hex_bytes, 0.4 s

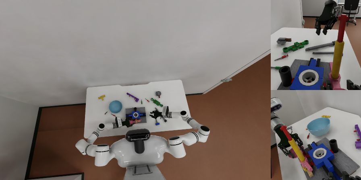R 151 1244 212, -81 58 13, 32 25 91, 23. L -46 1288 139, 84 50 21, 25 0 -97, 37. Camera 1396, -1 93 36, 100 1 0

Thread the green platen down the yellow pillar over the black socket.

7D48B382A6366A4AAC8D781C7F680080280C808579
